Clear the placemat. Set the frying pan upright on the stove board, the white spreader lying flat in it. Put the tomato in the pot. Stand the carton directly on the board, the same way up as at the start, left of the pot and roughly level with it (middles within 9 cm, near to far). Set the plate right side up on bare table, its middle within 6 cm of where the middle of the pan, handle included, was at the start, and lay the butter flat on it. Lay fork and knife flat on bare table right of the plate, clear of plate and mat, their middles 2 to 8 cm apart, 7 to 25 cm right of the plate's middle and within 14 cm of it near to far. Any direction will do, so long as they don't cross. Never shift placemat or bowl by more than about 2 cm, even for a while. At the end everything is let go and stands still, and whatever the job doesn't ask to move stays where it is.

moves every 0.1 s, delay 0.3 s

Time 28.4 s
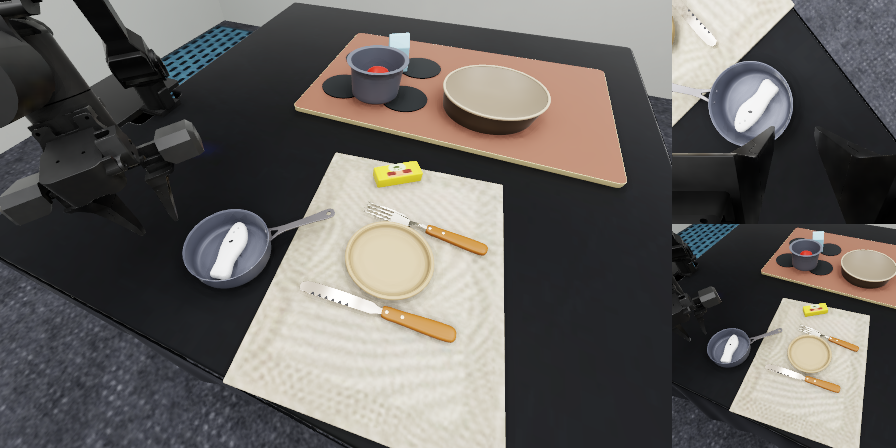C554 R437573299520595477414506449038

hold
hold
R505504491496497498485
R511508483493495496485
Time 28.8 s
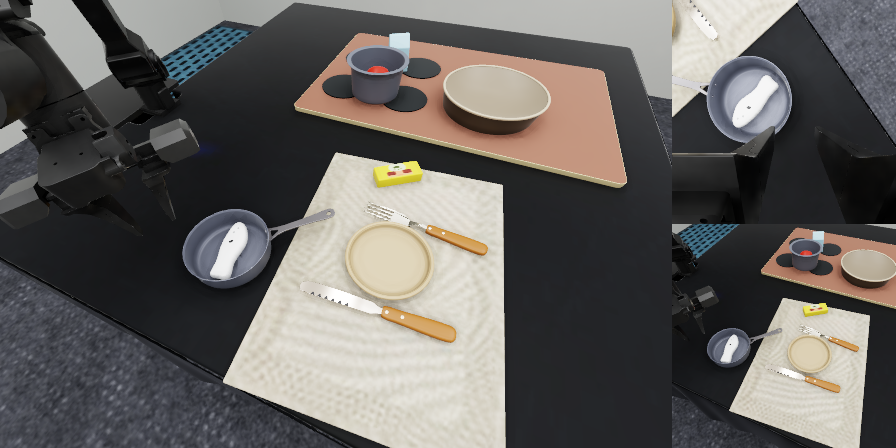C554 R438573299521595476414507449031

R515518480489491493500
R515526481487489491505
R511530487491493493500
R507528492496497497500
R504521496
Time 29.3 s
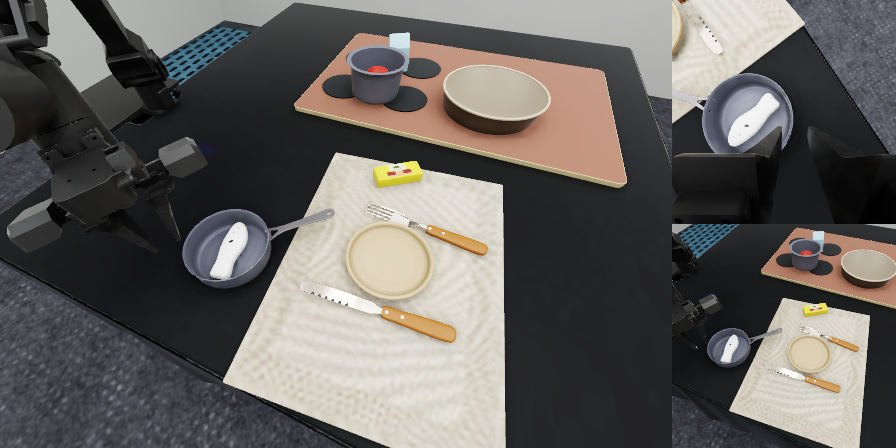C554 R443579293532589467421507439020

R502517499
R501509500
R500504500
hold
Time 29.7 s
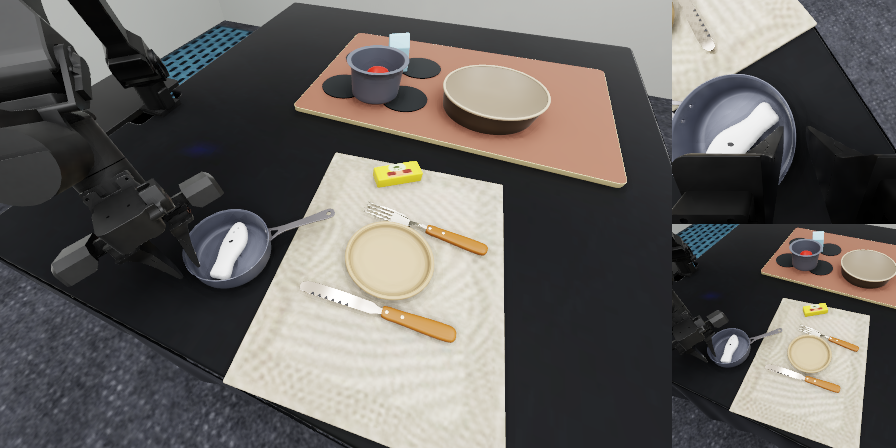C554 R445588291536587465422507437021

hold
R499491500
R499481500
R498479502506505504500
R496482504512510508500
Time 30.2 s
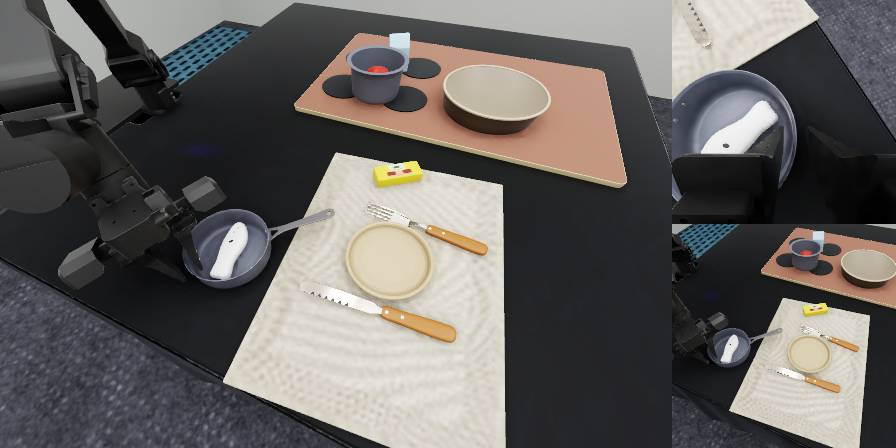C554 R445588291536587465422507437021

R496500505513511509500
R497516507511509507500
R499522504506505503500
R500520502
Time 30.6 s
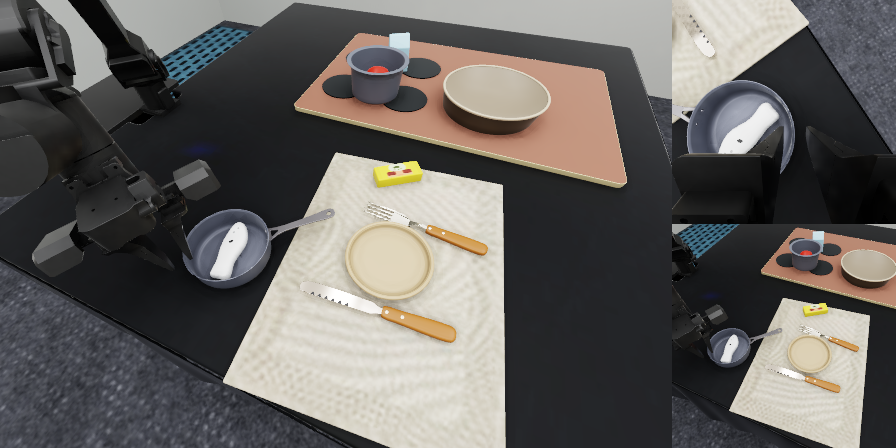C554 R443582292525593473416507446021

R500511500
R500504500
hold
hold
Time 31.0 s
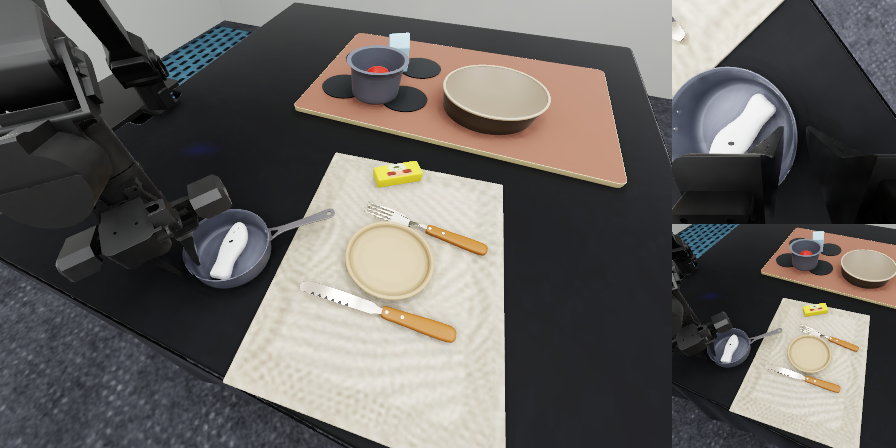C554 R443590293521595477413507451021

R500499500499499500479
R500499500499499500479
R500500500500500500493
hold
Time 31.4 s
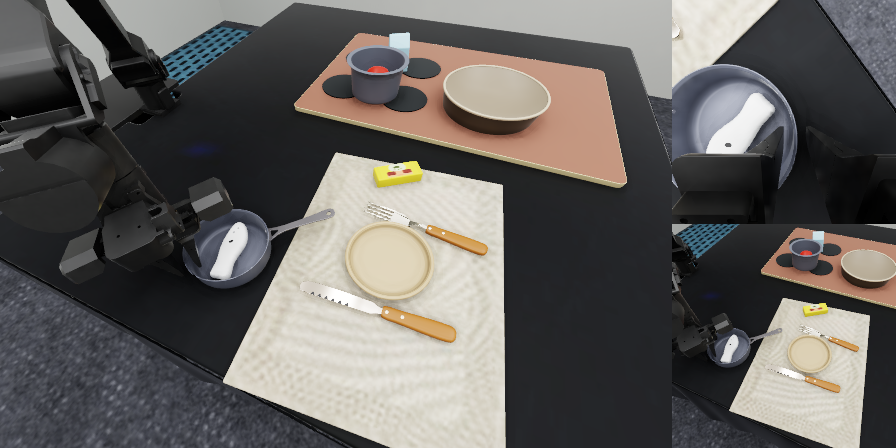C554 R443589293521595477414507450006

hold
hold
hold
hold
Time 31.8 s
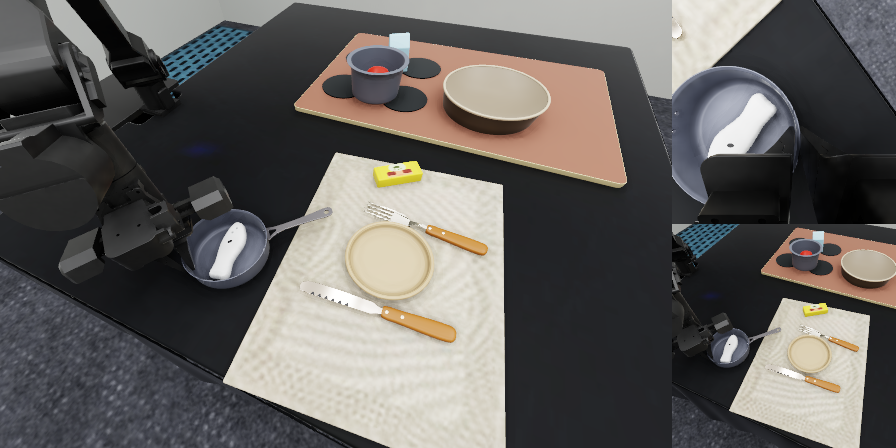C554 R443589293521595477414507450003

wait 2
R500490501
R500481502
R505473514500499500498
R511470526500498500498
R519473542500496500498
R524477551500495500498
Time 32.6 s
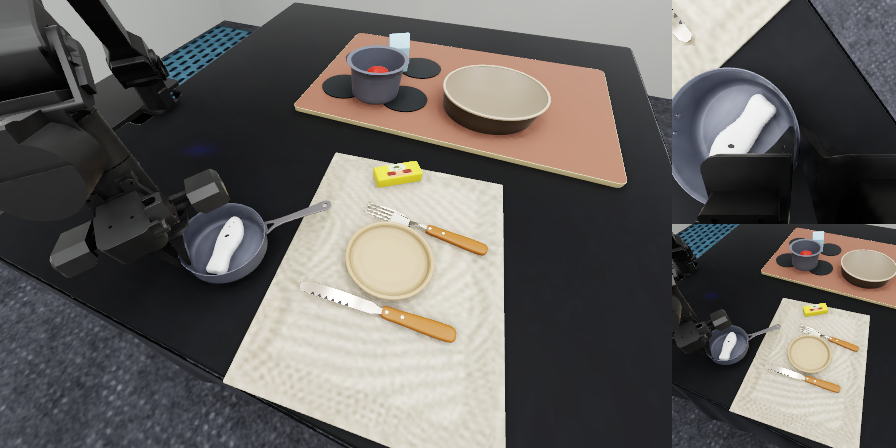C554 R444583294521595477414507450003

R527482557500494500498
R527484558500494500498
R527486559500494500498
R527486559500493500498
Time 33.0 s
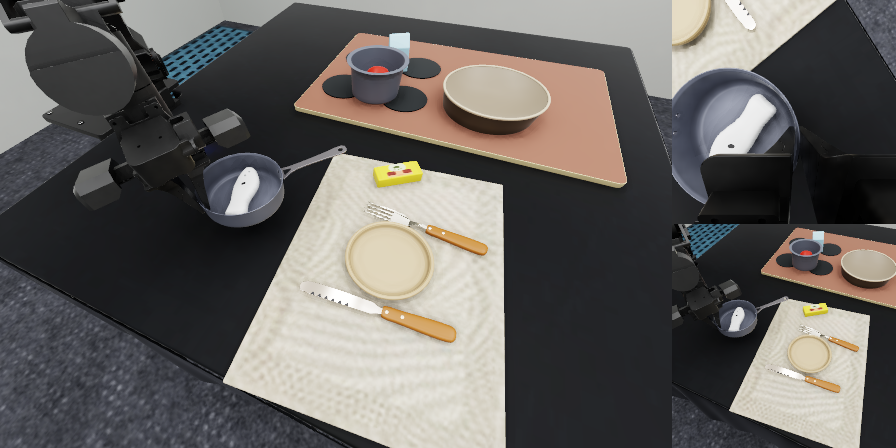C554 R453573314523595478418507444003

R527487559500493500498
R527488559500493499498
R527489559500493499498
R527490559500493500498
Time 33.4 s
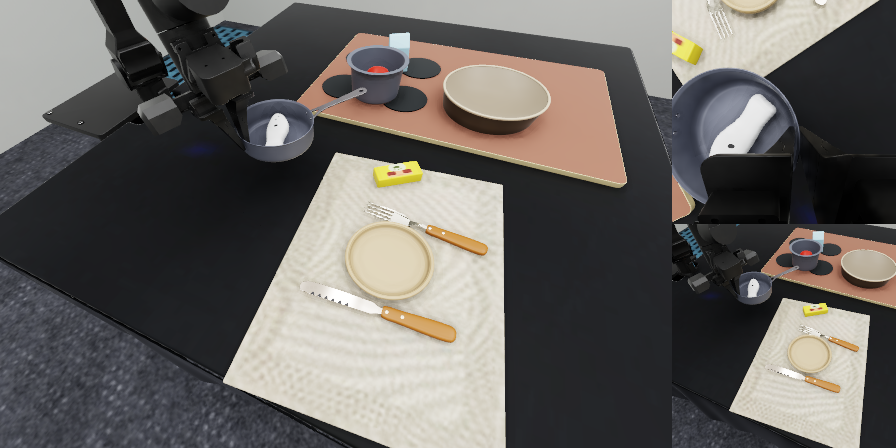C554 R464567337525595481424507436003

R527489559500493500498
R528489559500492500498
R528490559500492499498
R528491559500492499498
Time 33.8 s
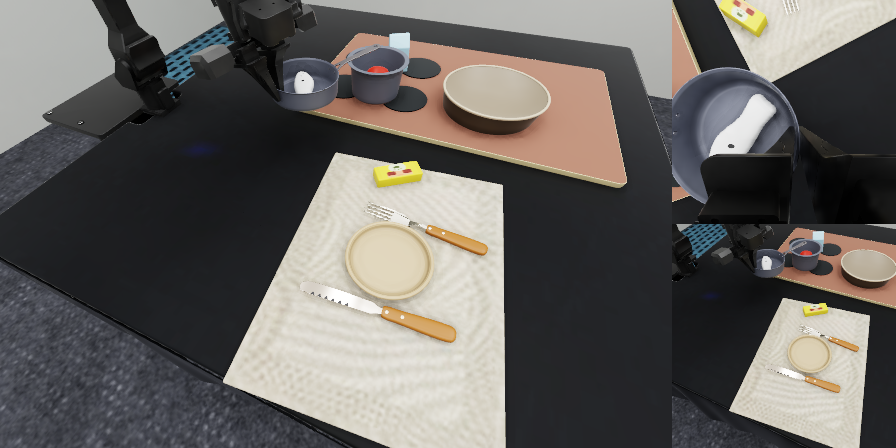C554 R475563362526595483430507429003

R529492560500493499498
R529492560500493500498
R528494560500493500498
R528495559500493500498
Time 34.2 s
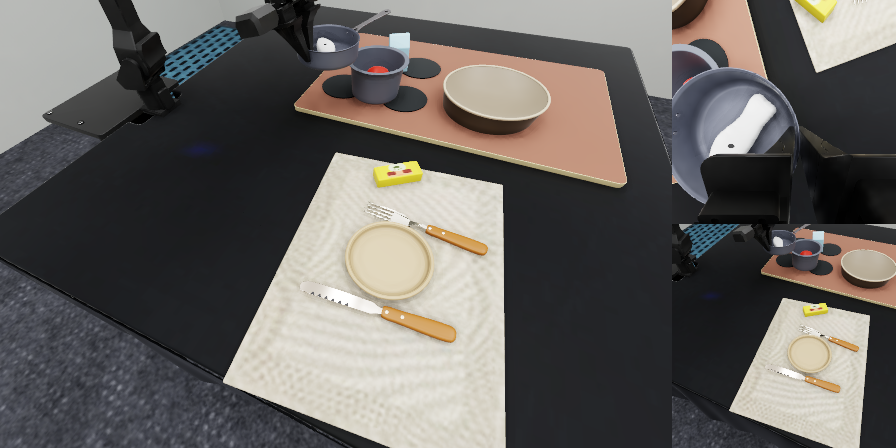C554 R486560386528595486439507421003

R529496560500493500498
R529497560500493499498
R528501560500493499498
R528504560501493499498
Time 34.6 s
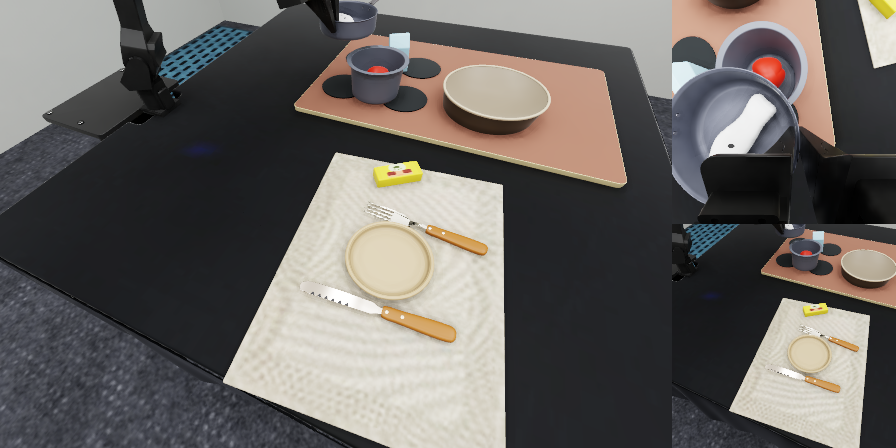C554 R498558410529595489447506415003

R527513557501494500498
R526521555500494500498
R520534542500495500498
R515543530500496500498
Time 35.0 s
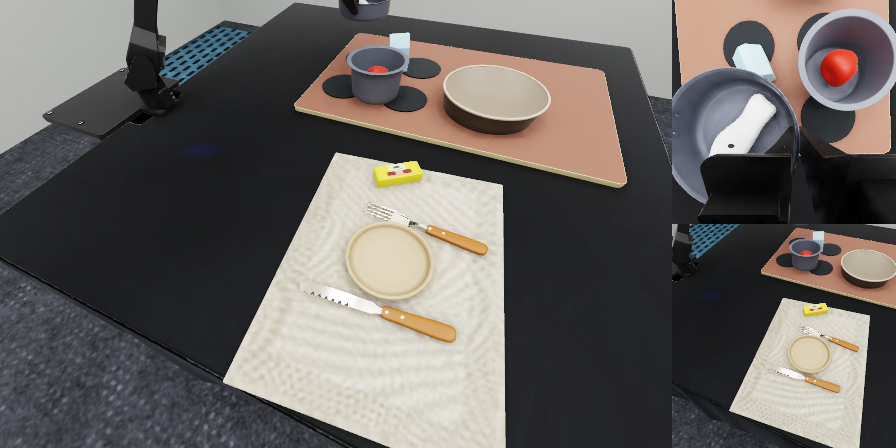C554 R509561434531595493456507410003

R509543515500497500498
R505539508
R502528504
R501521503
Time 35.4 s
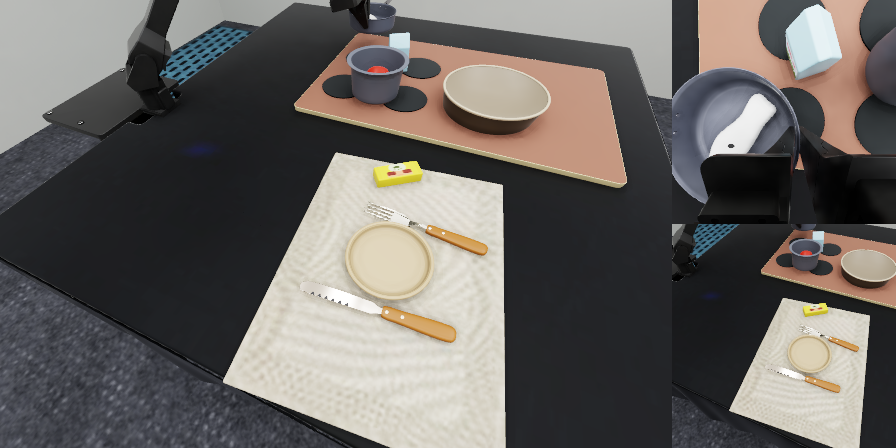C554 R515577447530595494461506408003

R501510501
R500503500
hold
hold
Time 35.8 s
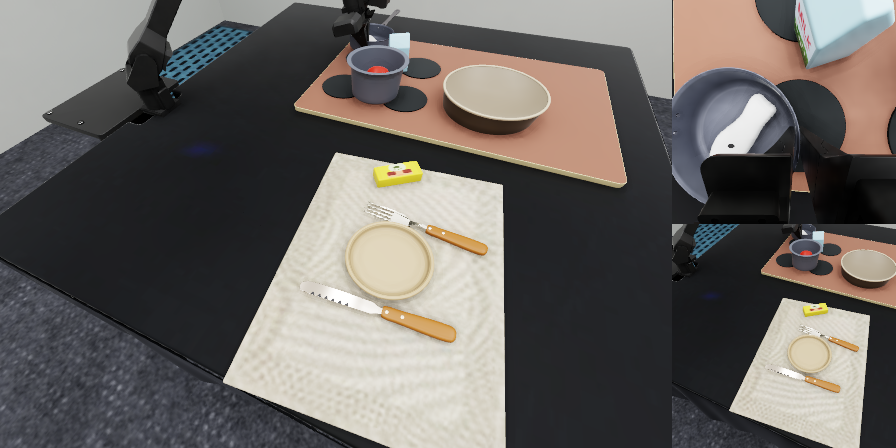C554 R515586448530595494462507408003

hold
hold
R501499500500500499522
R501499500500500500522
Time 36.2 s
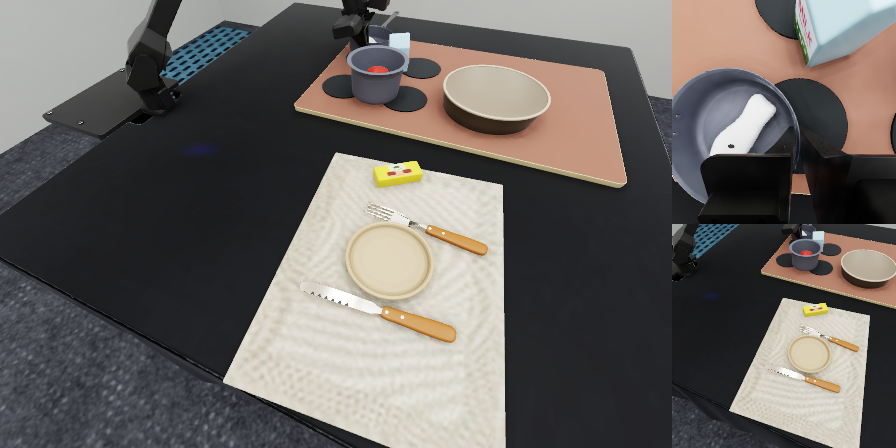C554 R515586448530595494462507408003

R500490498500500500518
R499482496
R497472487500501500500
R496465479500503499500
R493465463500506498500
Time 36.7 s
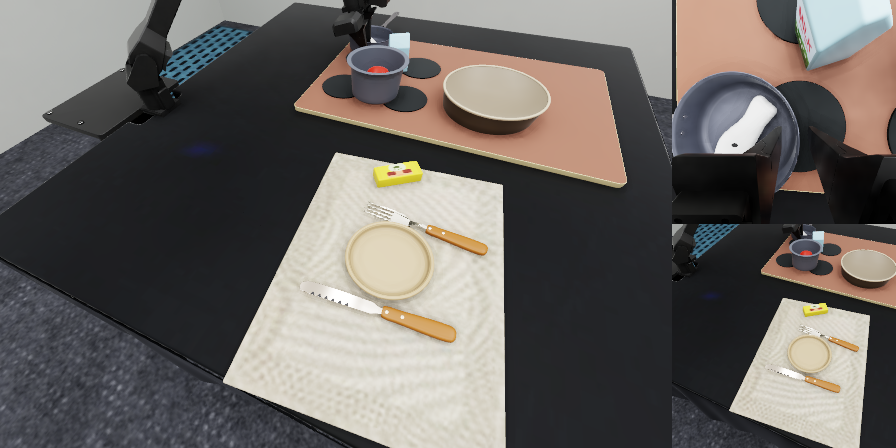C554 R515582448531595494462507408024

R491468451501508498500
R490477441501509498500
R491482438500509498500
R489490437500510498500
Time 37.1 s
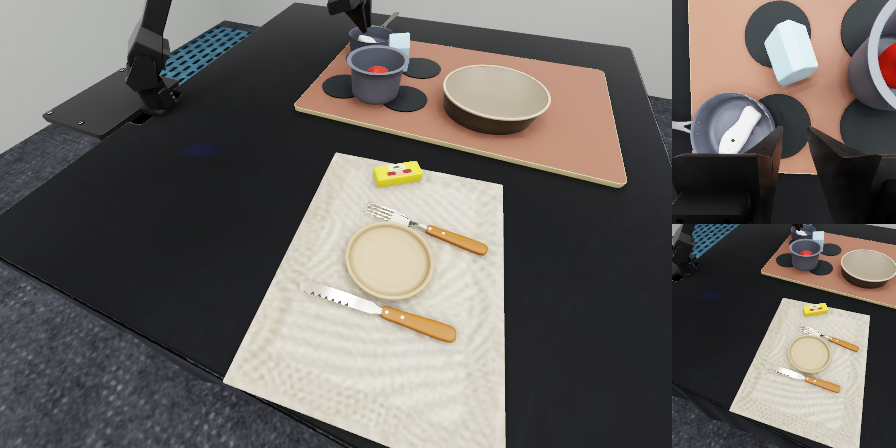C554 R512567431533594492454509412024

R489493435500510497500
R489497435500510497500
R490498436500511497500
R489500435500512497500
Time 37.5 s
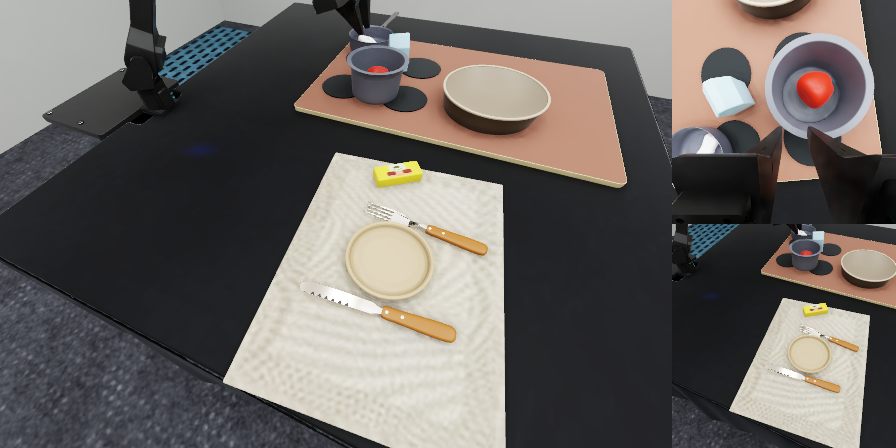C554 R509562409535593488444511418024

R489502435500511497500
R489504436500511497500
R490505435500511497500
R489507435500511497500
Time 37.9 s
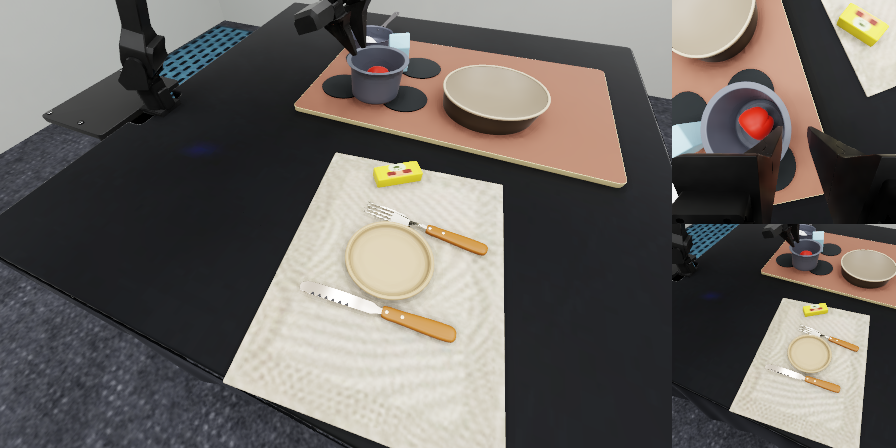C554 R504562380537591482431514429024

R489508435500511497500
R489509436499511498500
R490509436499511497500
R490510436499511497500
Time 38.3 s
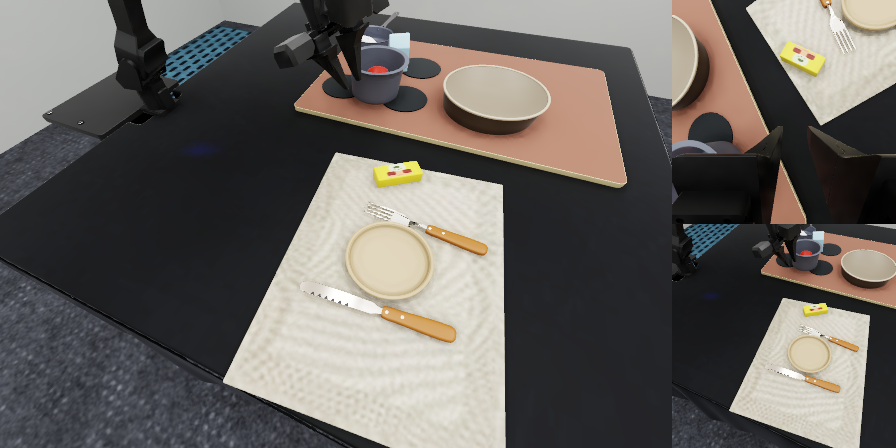C554 R501564357538589477423517439024

R490511436499510497500
R490511437499510498500
R490512438500509498500
R491511444500508498500
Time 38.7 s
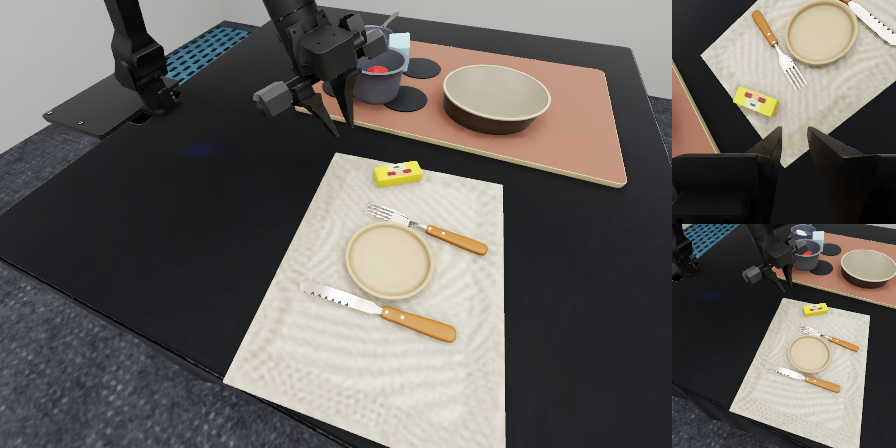C554 R496568331537588470415520452024

R492511450499506498500
R494509460499505499500
R495508467499504499500
R497504482
